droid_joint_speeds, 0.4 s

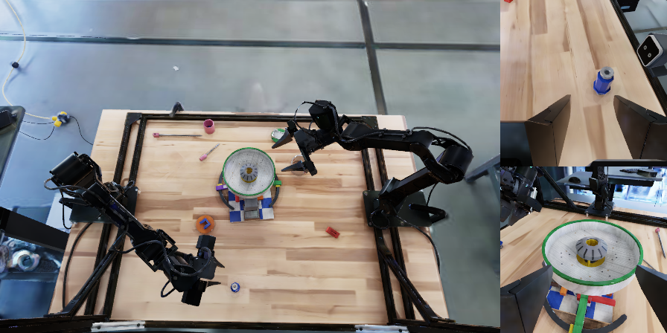R joints -36 83 43 5 -50 -29, 108 -89 187, -30 88 -38, 94 33 2, 78. L joints -40 99 53 -1 -22 -21, -231 93 92, -13 -71 -69, -98 19 -1, 41. Camera -314 6 1024, 42 0 -91, 1 -100 1

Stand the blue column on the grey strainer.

[-0.05, 0.03, -0.08, 0.18, -0.11, 0.02, 0.00, -0.02, 0.06, 0.06, -0.02, 0.00, -0.01, 0.50]
